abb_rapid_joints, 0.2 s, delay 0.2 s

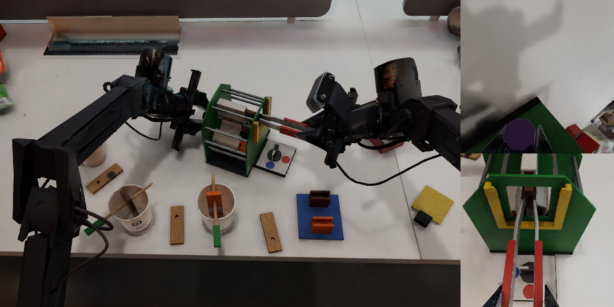R joints 10 113 87 -24 -45 -42, 466 -96 127, 30 77 -56, 93 -37 0, 26. L joints -11 141 120 -34 30 -80, 570 96 42, 36 -59 -72, 74 -29 61, 18. Camera 8 8 711, 57 5 -82, 4 -100 -4
T_ROB_R: MoveAbsJ [9.5,113.1,86.8,-24.2,-45.5,-42.0], vmax, fine, tool0;
T_ROB_R: g_MoveTo 25.7;
T_ROB_L: MoveAbsJ [-10.7,140.6,119.5,-33.9,29.7,-80.0], vmax, fine, tool0;
T_ROB_L: g_MoveTo 18.4;

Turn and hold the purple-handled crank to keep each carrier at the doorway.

T_ROB_R: MoveAbsJ [6.6,110.8,83.6,-25.6,-47.3,-45.3], vmax, fine, tool0;
T_ROB_R: g_MoveTo 12.7;
T_ROB_L: g_MoveTo 9.2;
